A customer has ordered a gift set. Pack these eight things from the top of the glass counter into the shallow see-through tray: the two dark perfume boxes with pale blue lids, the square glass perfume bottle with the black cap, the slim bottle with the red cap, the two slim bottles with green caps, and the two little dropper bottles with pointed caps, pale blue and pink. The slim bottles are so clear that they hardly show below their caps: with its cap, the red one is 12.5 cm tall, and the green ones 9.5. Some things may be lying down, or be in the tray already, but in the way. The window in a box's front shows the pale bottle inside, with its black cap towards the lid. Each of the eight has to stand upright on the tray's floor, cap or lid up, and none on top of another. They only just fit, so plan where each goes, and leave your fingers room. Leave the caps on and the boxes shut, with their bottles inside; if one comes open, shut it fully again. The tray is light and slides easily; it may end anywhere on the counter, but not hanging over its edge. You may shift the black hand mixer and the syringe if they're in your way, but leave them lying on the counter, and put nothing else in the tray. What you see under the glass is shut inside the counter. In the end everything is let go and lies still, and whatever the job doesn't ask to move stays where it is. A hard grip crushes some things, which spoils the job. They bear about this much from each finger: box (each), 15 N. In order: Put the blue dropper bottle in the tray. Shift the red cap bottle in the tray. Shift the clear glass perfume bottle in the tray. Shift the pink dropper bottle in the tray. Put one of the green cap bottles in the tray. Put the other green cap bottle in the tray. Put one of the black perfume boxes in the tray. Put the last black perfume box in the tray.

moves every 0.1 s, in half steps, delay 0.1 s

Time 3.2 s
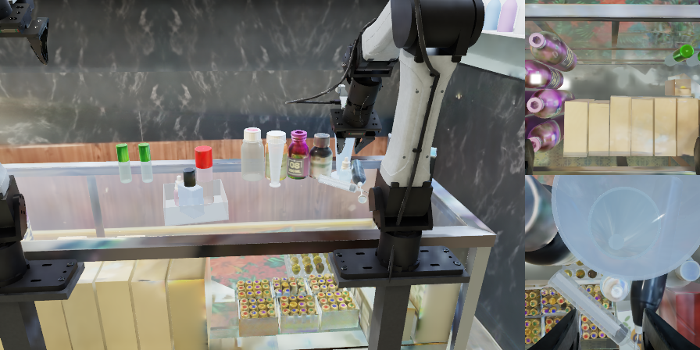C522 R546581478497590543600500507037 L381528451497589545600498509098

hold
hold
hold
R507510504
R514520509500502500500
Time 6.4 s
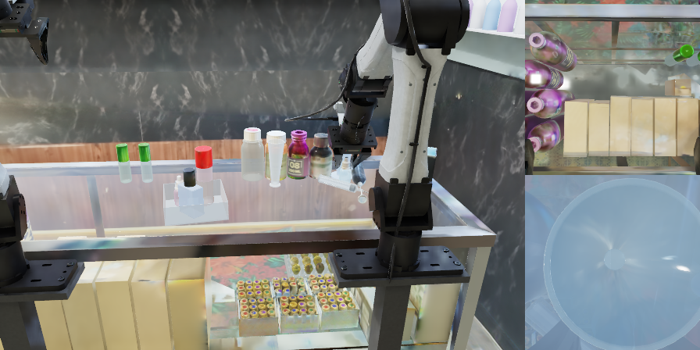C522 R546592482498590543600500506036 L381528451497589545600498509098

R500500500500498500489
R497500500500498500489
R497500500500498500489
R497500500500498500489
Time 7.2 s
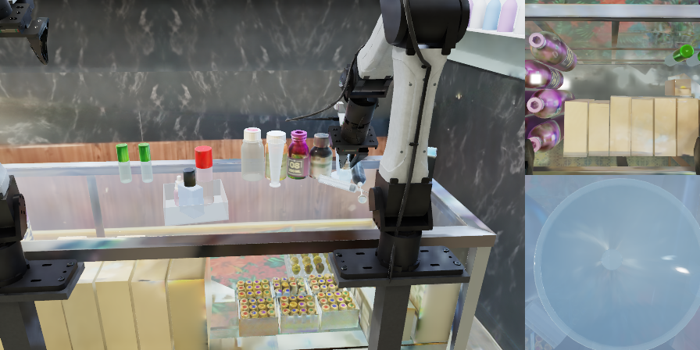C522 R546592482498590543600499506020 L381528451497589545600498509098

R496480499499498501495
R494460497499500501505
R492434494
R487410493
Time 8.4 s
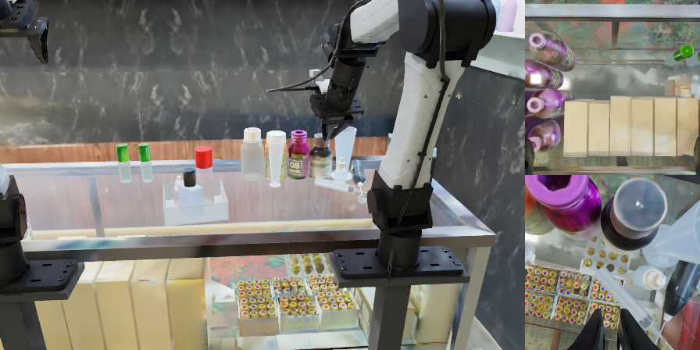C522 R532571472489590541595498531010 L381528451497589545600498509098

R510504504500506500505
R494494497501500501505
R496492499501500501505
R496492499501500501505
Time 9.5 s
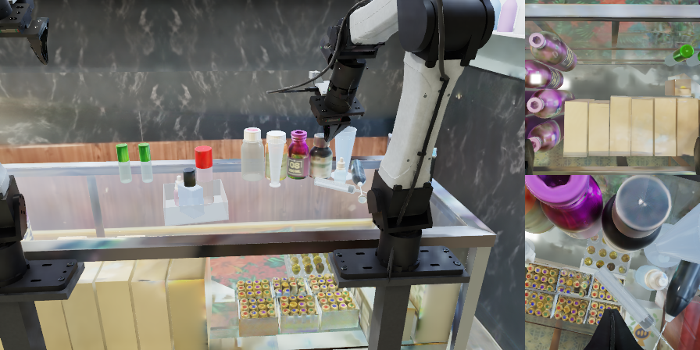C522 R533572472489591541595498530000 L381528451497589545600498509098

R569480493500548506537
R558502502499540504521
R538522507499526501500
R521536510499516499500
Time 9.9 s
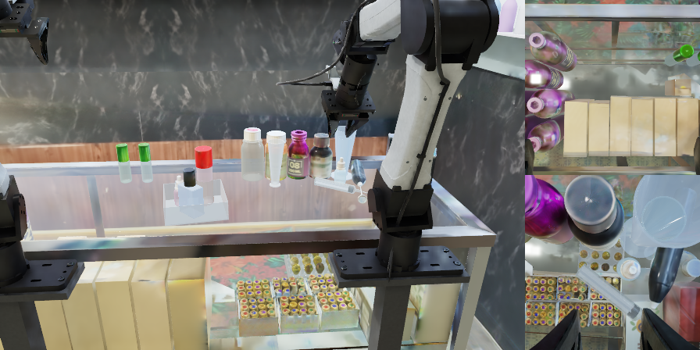C522 R539570473493590543599501514036 L381528451497589545600498509098

R517542514499512499500
R518538518501510499500
R517530520501510499500
R517526520503510497500
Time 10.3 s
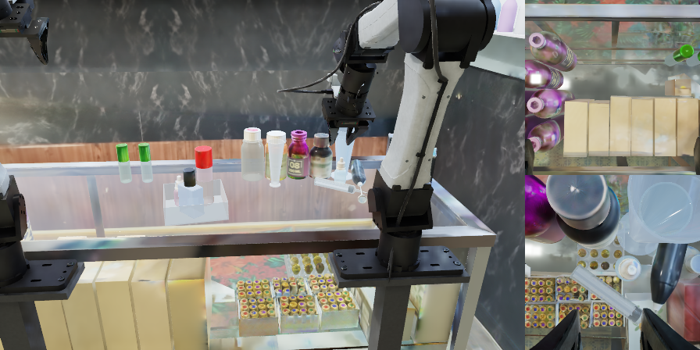C522 R540574473493591542599502511036 L381528451497589545600498509098

R515526518501508499500
R515528516500508497500
R517530514500508497500
R517524511500508497500
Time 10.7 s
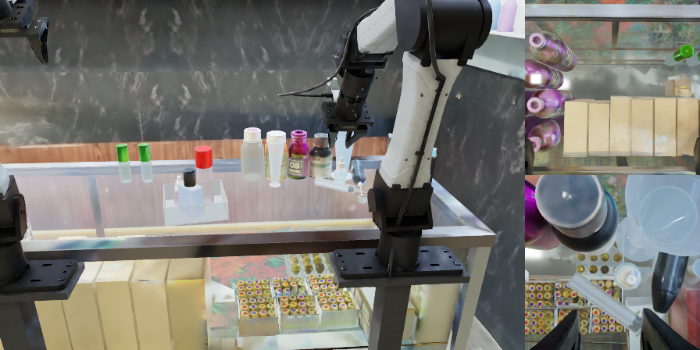C522 R540577475494590542599502510036 L381528451497589545600498509098

R517518509500508497500
R517514509500508497500
R517512506500508497500
R517512506500508497500
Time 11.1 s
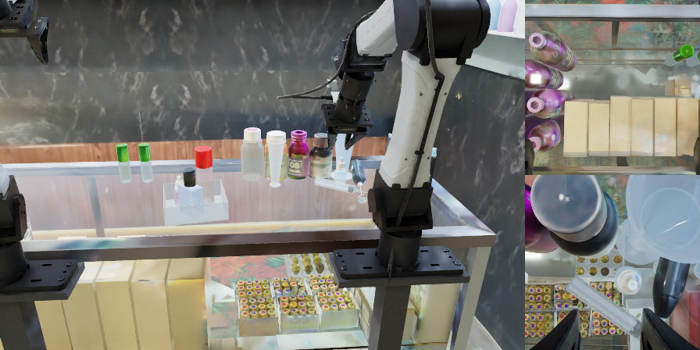C522 R540578476494590543599502510036 L381528451497589545600498509098

R518512504500508497500
R514512503500506497500
R510508501
R504504501
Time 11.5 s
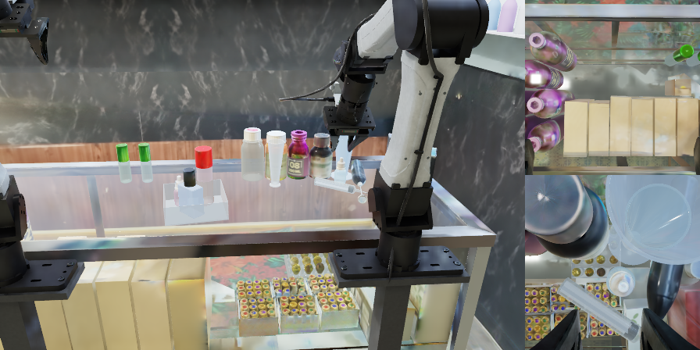C522 R541579476496590543600502507036 L381528451497589545600498509098

hold
hold
hold
hold
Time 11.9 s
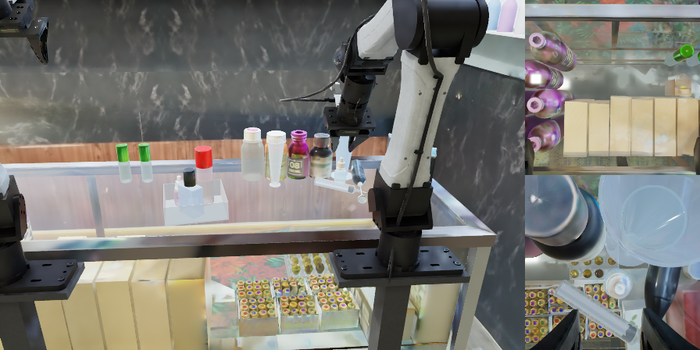C522 R542580476496590543600501507036 L381528451497589545600498509098

R504504499
R508506500497500497500
R507514504
R503522511
R499528516
R499530518
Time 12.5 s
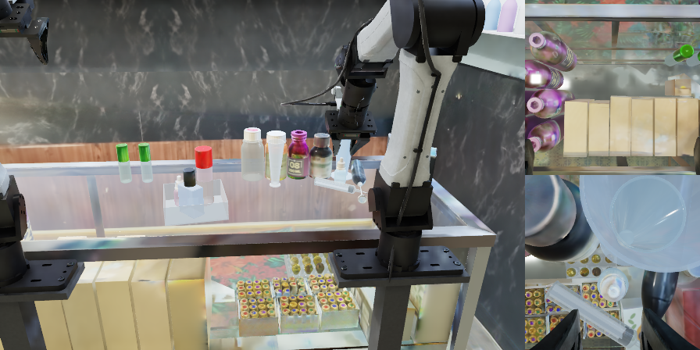C522 R543582477497591542600501505036 L381528451497589545600498509098

R499520516
R499516516
R499514516
R497516514
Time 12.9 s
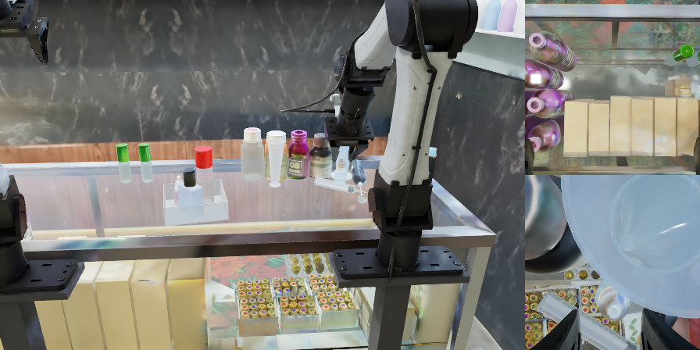C522 R543587479497591541600500505036 L381528451497589545600498509098

R499512510
R499510510
R499510510
R499514510
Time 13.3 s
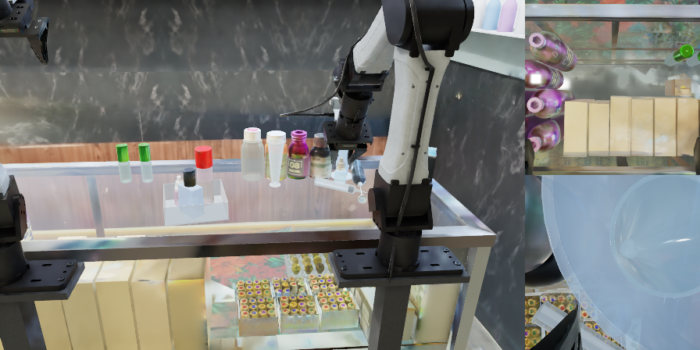C522 R543589480497591542600500505036 L381528451497589545600498509098

R500512506
R500508506
R500506503
R500504503
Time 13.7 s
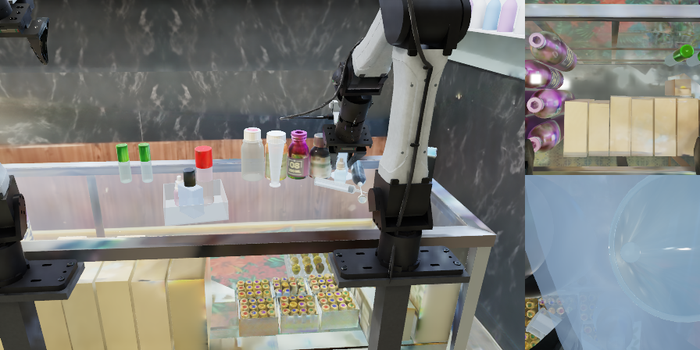C522 R543591481497591542600500505036 L381528451497589545600498509098

hold
hold
hold
R499506499
R499508499
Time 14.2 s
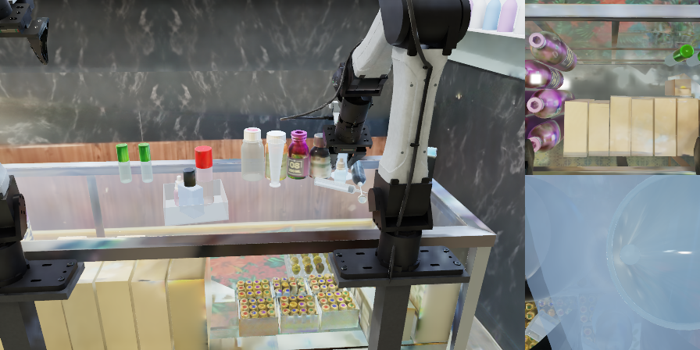C522 R543591481497591542600500505036 L381528451497589545600498509098

R499508499
hold
R499500501500498500495
R499500501500498500495
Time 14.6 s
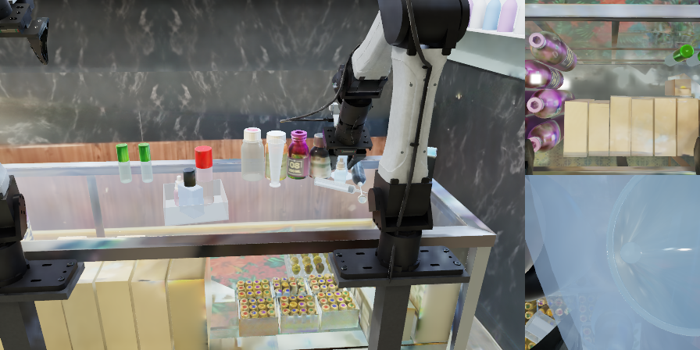C522 R543592481497591542600500505035 L381528451497589545600498509098

R499500501500498500489
R499500501500498500489
R499498501500498500489
R499498501500500500489
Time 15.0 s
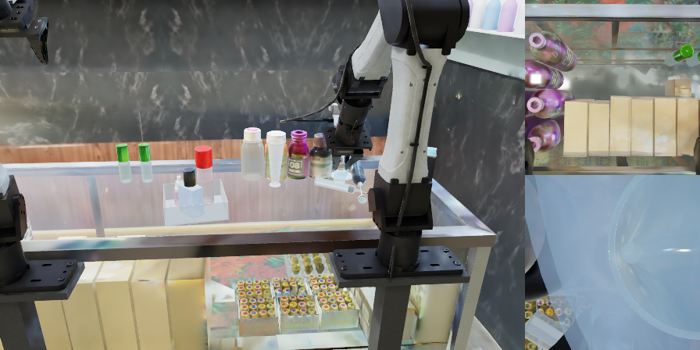C522 R543592481497591542600500506022 L381528451497589545600498509098

R499498501500500500489
R499498501501500501495
R499498501500500500495
R500480500500500500495
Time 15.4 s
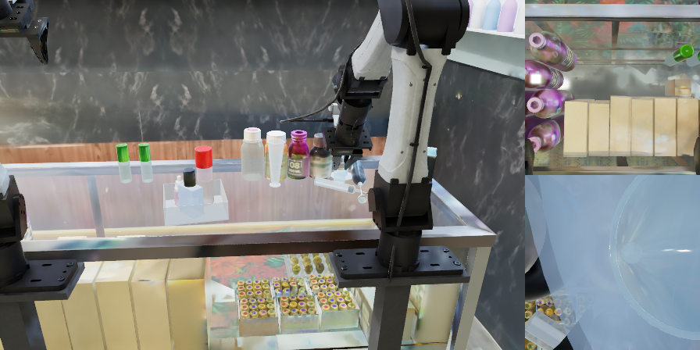C522 R543592481497591542600500506020 L381528451497589545600498509098

R503462500500500500505
R506440500
R508420503
R500406489504494501500
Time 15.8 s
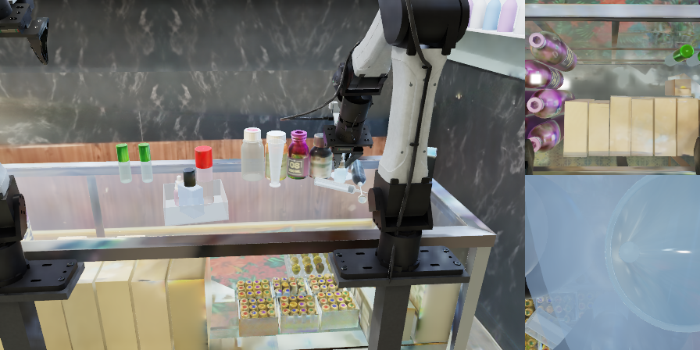C522 R543590481498591541600500506020 L381528451497589545600498509098

R492404472501488501500
R466410449499472501500
R444414438496460501500
R427424432497450503500
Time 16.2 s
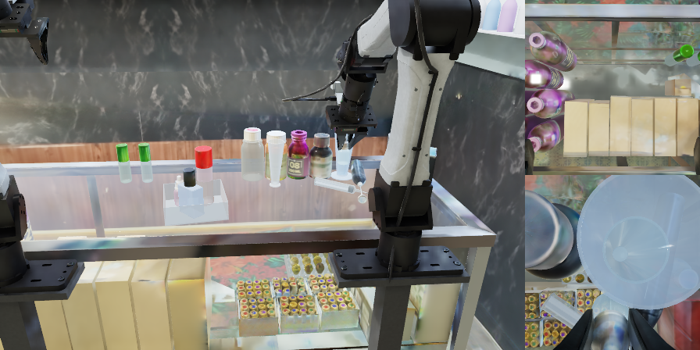C522 R543578479497590543599498511020 L381528451497589545600498509098

R414430430496446504500
R435448446496458504500
R435450449497458506500
R431448445497456506500
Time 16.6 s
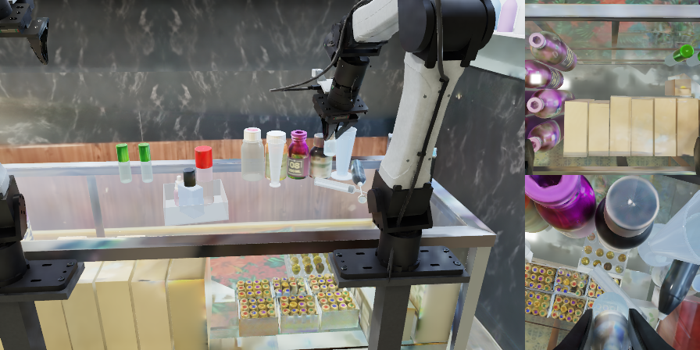C522 R534571472489591540595497532020 L381528451497589545600498509098

R439450453499462507500
R435444452501458507500
R432444446501454507500
R441452452500462506500
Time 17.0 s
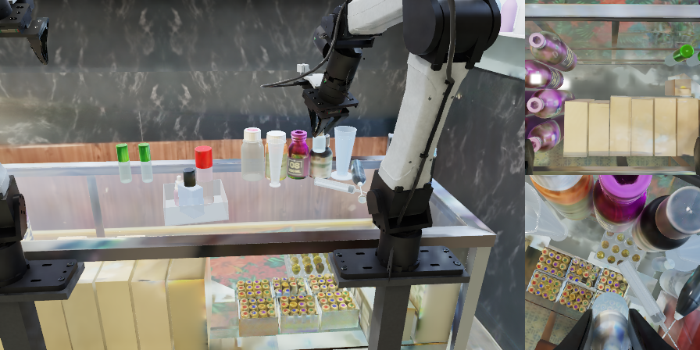C522 R526567467482591537587497549020 L381528451497589545600498509098

R435448449500458508500
R435446446499456507500
R423444436499448507500
R417446430499444507500
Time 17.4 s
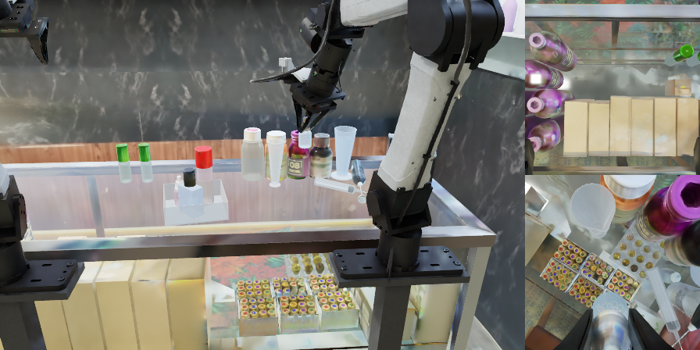C522 R517563462475591533576497565020 L381528451497589545600498509098

R420456428497442506500
R423462428497442506500
R423464430494442506500
R423466430493444504500
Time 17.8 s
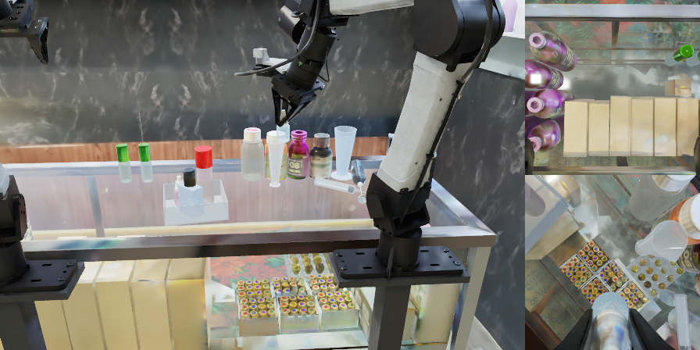C522 R505557454467591526555496583020 L381528451497589545600498509098

R423466430493444504500
R424464429493442504500
R424464429493442504500
R424466429493442504500
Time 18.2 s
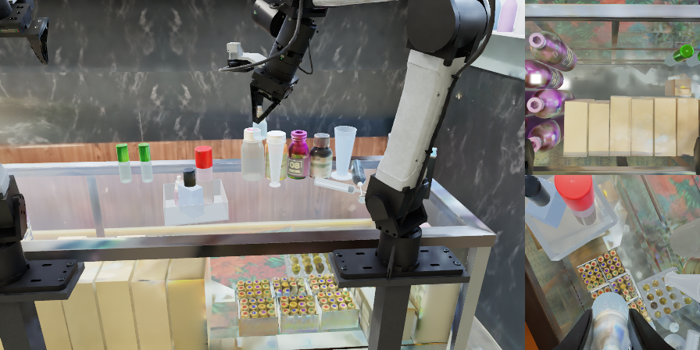C522 R494554448461591516530496595020 L381528451497589545600498509098

R420482433492444503500
R422494439492448503500
R439500450492458503500
R458512463492472503500
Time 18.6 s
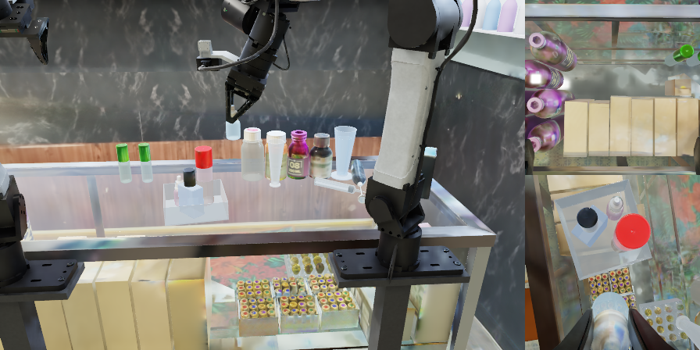C522 R481553441459591505505496600020 L381528451497589545600498509098

R469516477494482506500
R472518483494488506500
R472522486494490508500
R475526483493490507500
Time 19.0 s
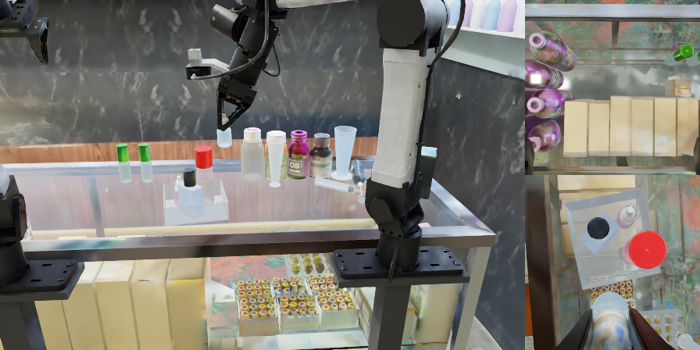C522 R478556441459591503498496600020 L381528451497589545600498509098

R477524483491492506500
R477518483494492506500
R479516482494492506500
R480516480494492506500
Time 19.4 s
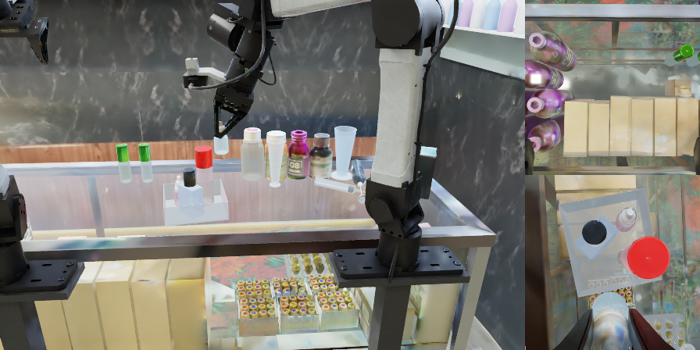C522 R476560442459591502497497600020 L381528451497589545600498509098

R480516480493492504500
R483512480493494504500
R485508479493494504500
R489504477493494504500
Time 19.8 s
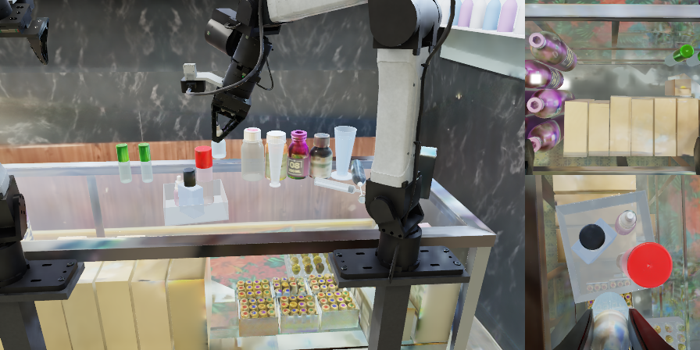C522 R475562442459591502497496600020 L381528451497589545600498509098

R489502477493494504500
R490502476492494503500
R490502476492494503500
R493502479492494503500
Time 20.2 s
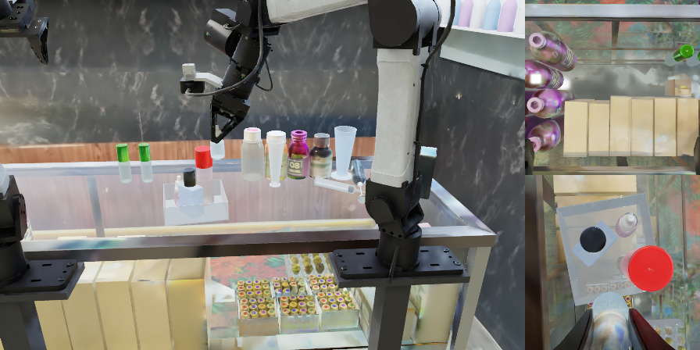C522 R474562442458591502496496600020 L381528451497589545600498509098

R497502486493496501500
R500502492
R500502494
hold
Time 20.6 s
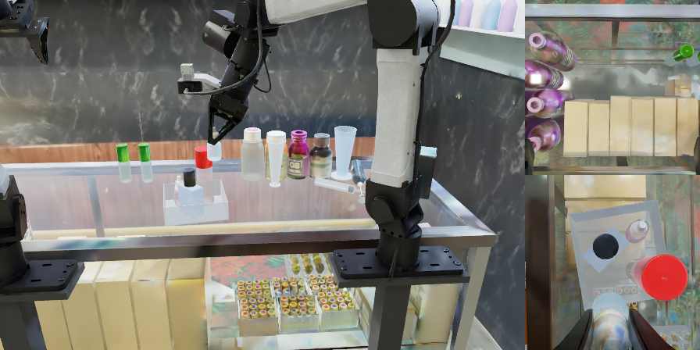C522 R473562440457590498494499600020 L381528451497589545600498509098

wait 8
R501502496
R497504492501502499500
R499506490
R500510494
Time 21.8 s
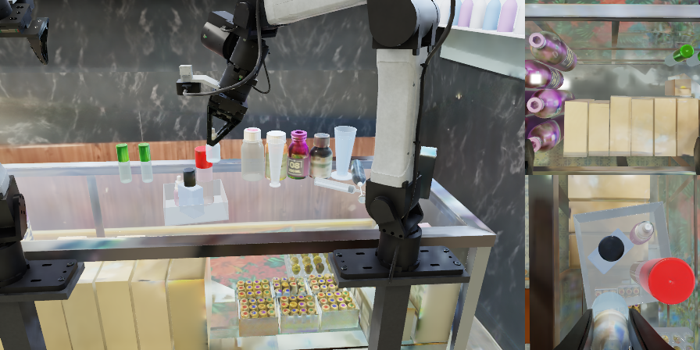C522 R473563438457590497492500600020 L381528451497589545600498509098

R501510504503506500500
R499506510503506503500
R496504513504506504500
R491506514506506506500
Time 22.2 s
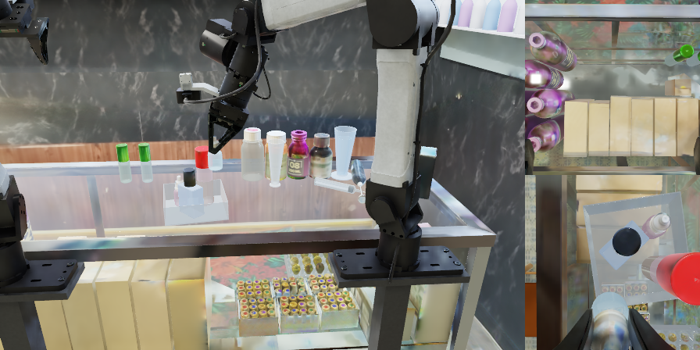C522 R474566436460591494492502600020 L381528451497589545600498509098

R491504514506506506500
R490506516506506506500
R489504517507506507500
R490504516507506507500
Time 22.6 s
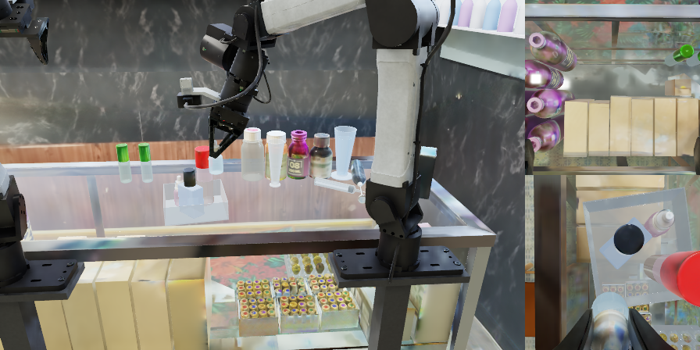C522 R474568436460591494492503600020 L381528451497589545600498509098

R490506516506506506500
R490506516506506506500
R489504517507506507500
R490508516506506506500
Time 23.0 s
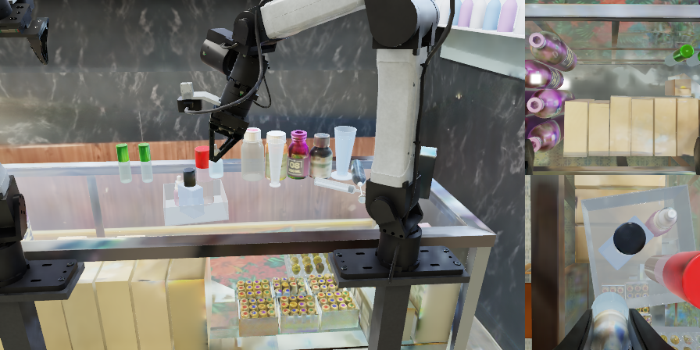C522 R474570436460591494492502600020 L381528451497589545600498509098

R490510516506506506500
R489506517506506506500
R489508517506506506500
R489510517506506506500
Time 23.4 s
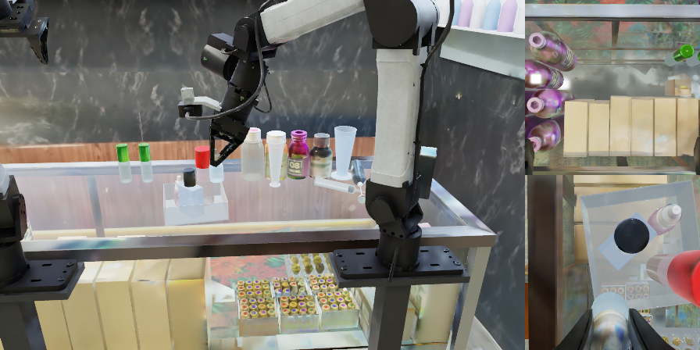C522 R474572436459591495492502600020 L381528451497589545600498509098

R490510516506506506500
R490512516506506506500
R489512517506506506500
R489510517506506506500
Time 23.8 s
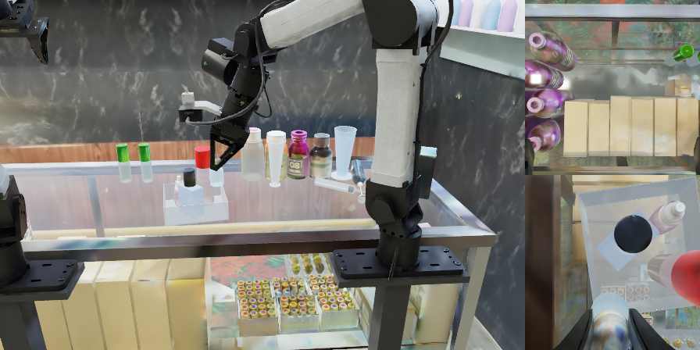C522 R474575436459591495492502600020 L381528451497589545600498509098

R489510517506506506500
R489512517506506506500
R490510516504506504500
R489510517504506504500
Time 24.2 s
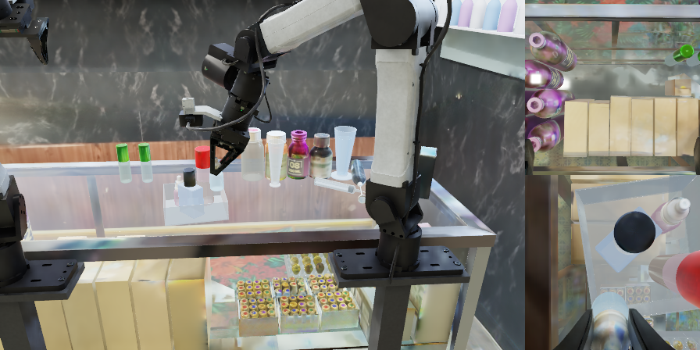C522 R474577436459591495492502600020 L381528451497589545600498509098

R489510517506506506500
R490510516506506506500
R490512516506506506500
R489512517506506506500
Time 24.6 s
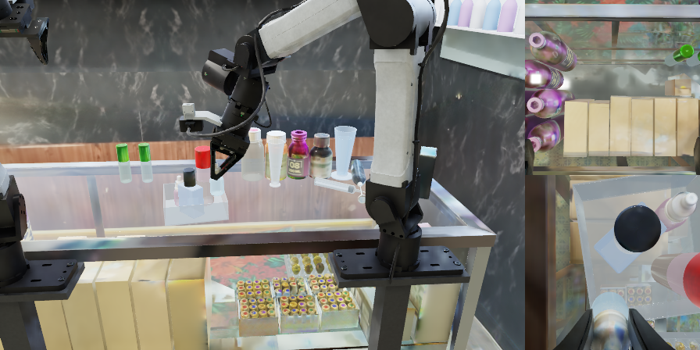C522 R474579436459591495492502600020 L381528451497589545600498509098

R489508517506506506500
R490510516504506504500
R489510517506506506500
R490510516504506504500
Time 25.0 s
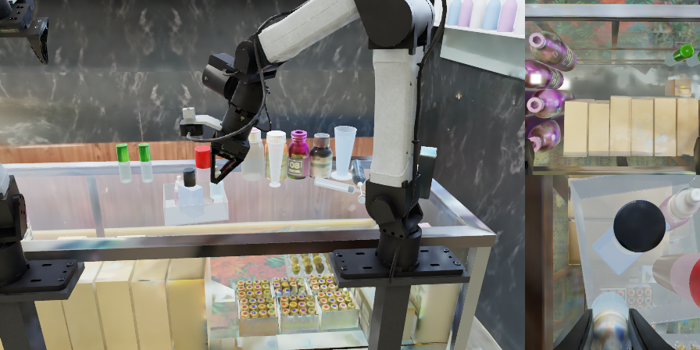C522 R474581436459591495492502600020 L381528451497589545600498509098

R490512516504506504500
R490512516506506506500
R490510516506506506500
R493510518506508506500
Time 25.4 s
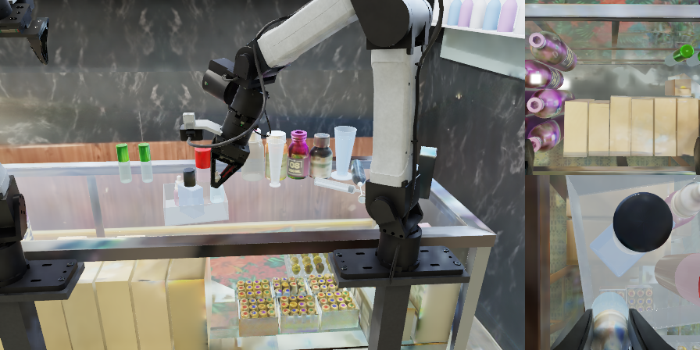C522 R474584436459591495492502600020 L381528451497589545600498509098

R494508523506508506500
R497508523506508506500
R498510521504508504500
R497512520504506504500
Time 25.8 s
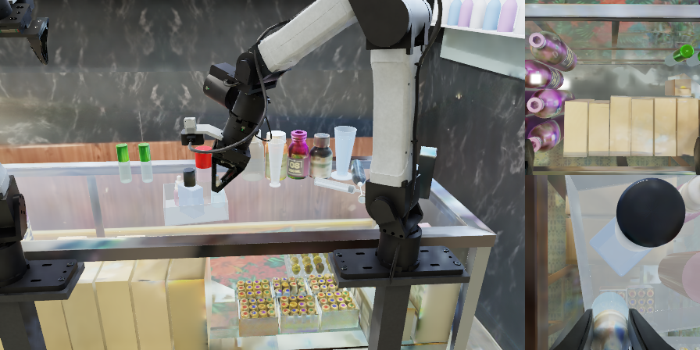C522 R474586436459591495492502600020 L381528451497589545600498509098

R496510521504506504500
R497510523506508506500
R498512521506508506500
R498508521506508506500
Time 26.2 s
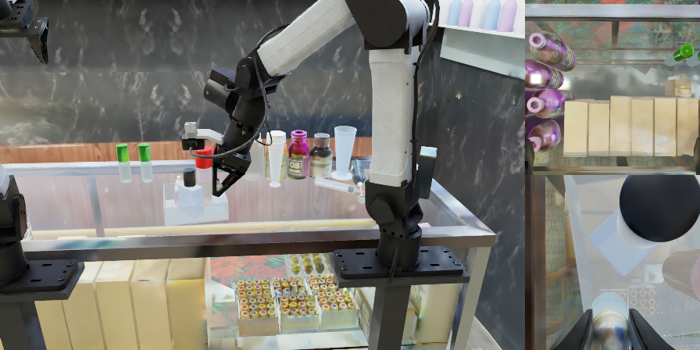C522 R475588435459591495492502600020 L381528451497589545600498509098

R497508520504506504500
R497508517504506504500
R496510516506506503500
R496506516504506504500
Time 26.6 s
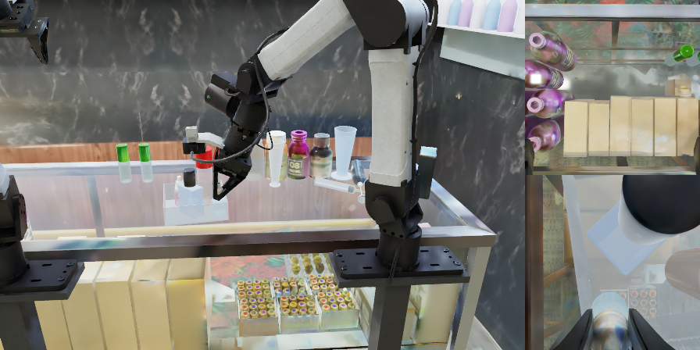C522 R475590435459591495492502600020 L381528451497589545600498509098

R494502517504506504500
R494500517506506503500
R494500517506506503500
R494498517504506504500
R496498518504506504500
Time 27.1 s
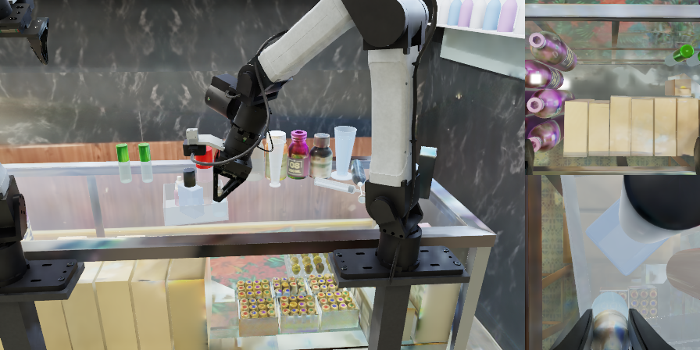C522 R475591435459591495492502600020 L381528451497589545600498509098

R496498516504506501500
R499500513
R501500510
R501500510
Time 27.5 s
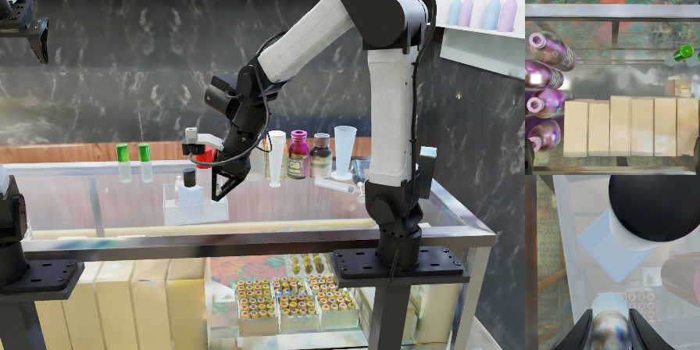C522 R474591436458591496493501600020 L381528451497589545600498509098

R503500508
R501500504
hold
hold
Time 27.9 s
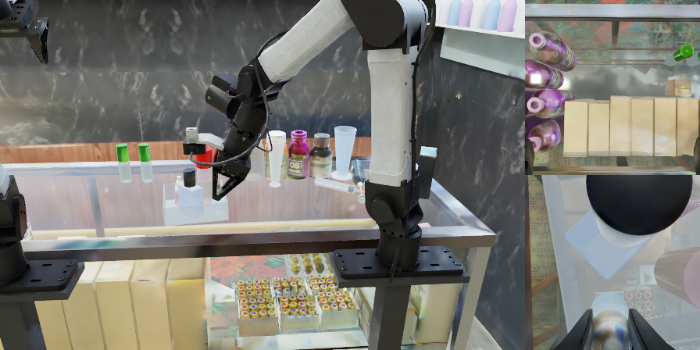C522 R474591437458591498494500600020 L381528451497589545600498509098

hold
hold
R500502500
R500502500499498501514
R499502499499498501509
